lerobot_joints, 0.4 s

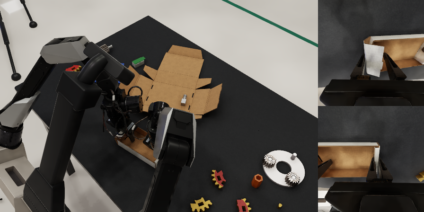R joints 42 107 -75 31 -24 27, 302 -109 21, 15 0 -99, 19 -98 3, 9. L joints -55 108 -72 24 22 -56, 269 45 19, 15 -14 -98, 17 -97 17, 46. Camera -106 -516 964, 45 47 -76, 72 -69 0
{"right_j1.pos": 41.9, "right_j2.pos": 106.7, "right_j3.pos": -74.7, "right_j4.pos": 31.5, "right_j5.pos": -23.9, "right_j6.pos": 27.4, "right_grip.pos": 9, "left_j1.pos": -55.1, "left_j2.pos": 107.8, "left_j3.pos": -71.9, "left_j4.pos": 24.2, "left_j5.pos": 22.5, "left_j6.pos": -56.5, "left_grip.pos": 48}

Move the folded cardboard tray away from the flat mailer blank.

{"right_j1.pos": 42.0, "right_j2.pos": 106.8, "right_j3.pos": -74.8, "right_j4.pos": 31.5, "right_j5.pos": -23.9, "right_j6.pos": 27.6, "right_grip.pos": 0, "left_j1.pos": -50.7, "left_j2.pos": 97.1, "left_j3.pos": -53.2, "left_j4.pos": 1.1, "left_j5.pos": 10.6, "left_j6.pos": -48.9, "left_grip.pos": 47}
